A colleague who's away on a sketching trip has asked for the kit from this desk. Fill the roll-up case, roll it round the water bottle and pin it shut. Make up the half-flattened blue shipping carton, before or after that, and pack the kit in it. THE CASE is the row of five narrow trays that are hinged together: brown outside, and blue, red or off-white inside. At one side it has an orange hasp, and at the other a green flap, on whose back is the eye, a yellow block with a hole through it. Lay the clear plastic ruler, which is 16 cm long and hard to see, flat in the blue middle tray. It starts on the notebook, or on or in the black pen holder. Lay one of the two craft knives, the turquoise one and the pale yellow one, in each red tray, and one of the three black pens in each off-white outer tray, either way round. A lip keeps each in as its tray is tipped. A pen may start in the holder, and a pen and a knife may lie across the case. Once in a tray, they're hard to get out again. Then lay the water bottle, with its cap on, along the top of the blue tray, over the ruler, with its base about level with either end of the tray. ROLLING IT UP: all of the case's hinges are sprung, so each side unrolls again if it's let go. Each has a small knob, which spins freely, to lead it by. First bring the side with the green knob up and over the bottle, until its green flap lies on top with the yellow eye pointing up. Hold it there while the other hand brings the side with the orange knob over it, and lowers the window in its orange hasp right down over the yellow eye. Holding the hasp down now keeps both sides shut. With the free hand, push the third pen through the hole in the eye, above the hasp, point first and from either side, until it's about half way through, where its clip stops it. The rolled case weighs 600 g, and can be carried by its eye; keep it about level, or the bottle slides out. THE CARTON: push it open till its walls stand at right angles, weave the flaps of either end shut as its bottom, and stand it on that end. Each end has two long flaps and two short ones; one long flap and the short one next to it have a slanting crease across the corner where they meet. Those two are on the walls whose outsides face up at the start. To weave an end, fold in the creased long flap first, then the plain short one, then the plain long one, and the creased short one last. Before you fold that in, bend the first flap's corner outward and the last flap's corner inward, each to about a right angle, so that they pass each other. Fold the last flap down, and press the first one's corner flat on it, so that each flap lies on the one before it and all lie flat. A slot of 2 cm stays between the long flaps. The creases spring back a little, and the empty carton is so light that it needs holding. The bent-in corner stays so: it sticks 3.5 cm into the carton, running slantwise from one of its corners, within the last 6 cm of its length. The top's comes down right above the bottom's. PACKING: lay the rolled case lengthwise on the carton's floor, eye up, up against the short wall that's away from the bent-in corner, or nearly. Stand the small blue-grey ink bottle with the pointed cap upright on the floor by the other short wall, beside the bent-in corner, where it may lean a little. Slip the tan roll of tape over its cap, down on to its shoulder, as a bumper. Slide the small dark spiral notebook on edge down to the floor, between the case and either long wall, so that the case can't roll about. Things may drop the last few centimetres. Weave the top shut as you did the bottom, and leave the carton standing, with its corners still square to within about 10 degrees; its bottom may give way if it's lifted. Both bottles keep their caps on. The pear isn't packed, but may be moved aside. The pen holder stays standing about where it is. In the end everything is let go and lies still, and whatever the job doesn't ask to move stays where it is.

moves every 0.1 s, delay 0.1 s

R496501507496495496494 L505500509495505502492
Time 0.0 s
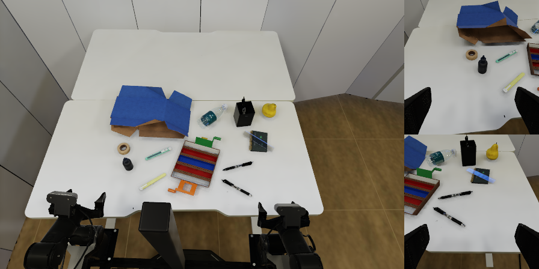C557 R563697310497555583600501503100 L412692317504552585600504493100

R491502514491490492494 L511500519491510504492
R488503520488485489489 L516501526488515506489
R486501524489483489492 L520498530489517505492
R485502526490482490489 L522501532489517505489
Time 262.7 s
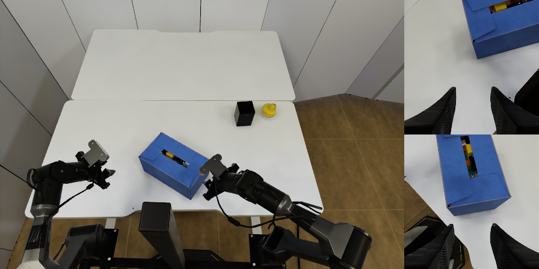C557 R510695330460582541568496573040 L424693339529583548569516430039

R507493496502499506500
R507494496502499506500
R507494496503499506500
R505494498502499504500
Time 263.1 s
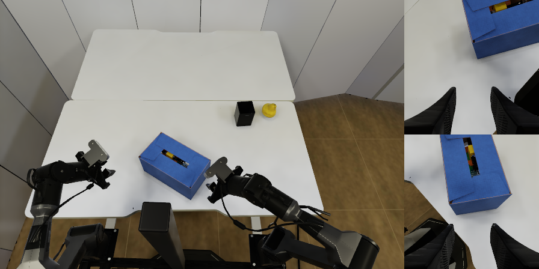C557 R512694328456580542568499574040 L424693339529583548569516430039

R503494500502500503500
R501495501
R501495501
R500495501
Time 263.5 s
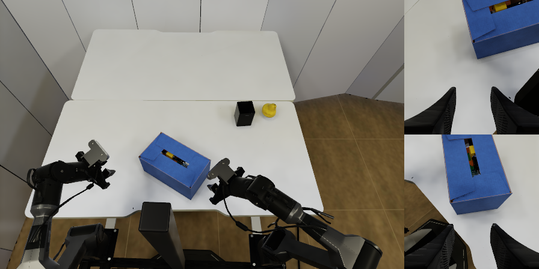C557 R512694328454579542567500574040 L424693339529583548569516430039

R500495501
R500495501
R501495501
R501495501
R501495501
R501495501
R501495501
R500496501
R500496501
R500496501
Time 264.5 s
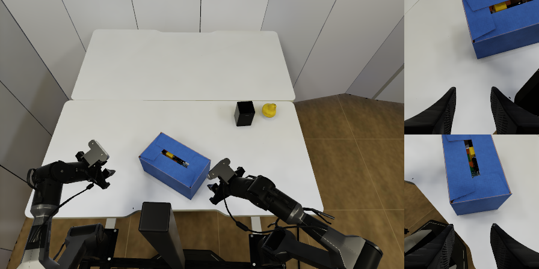C557 R512694328454578542567500574040 L424693339529583548569516430039

R500496501
R500497501
R500497501
R500496501
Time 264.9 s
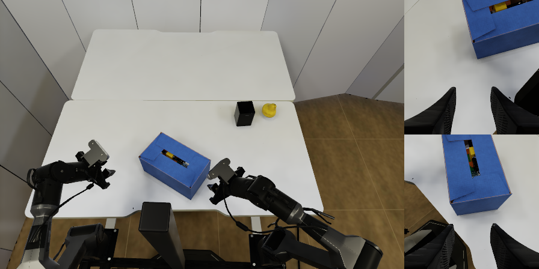C557 R512694328454578542567500574040 L424693339529583548569516430039

R500496500
R500497500
R501497501
R500497500
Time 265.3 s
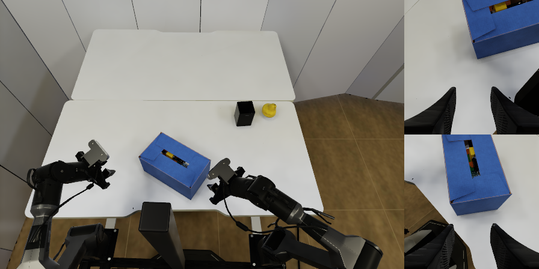C557 R512694328454578542567500574040 L424693339529583548569516430040

R500496500
R500497500
R500497501
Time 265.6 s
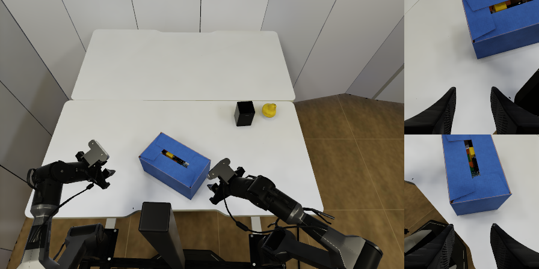C557 R512694328454578542567500574040 L424693339529583548569516430040

R500496501
R500496500
R500497500
R500497500
R500496501
R500496501
R500496501
R500496500
R501496500
done
